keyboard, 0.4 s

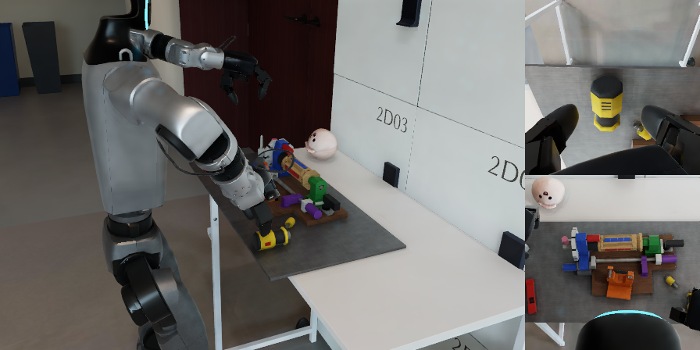R -7 455 814, 28 95 10, -38 2 92, 56, tips -18 50 129, -19 116 126, -50 44 59. L -33 315 1205, 16 99 2, 98 -17 12, 52, tips 13 52 125, 14 113 132, 46 41 54. Camera 514, 0 40 92, 100 -1 0

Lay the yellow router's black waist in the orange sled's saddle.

R> a1 f1 s1 z6 L> z4
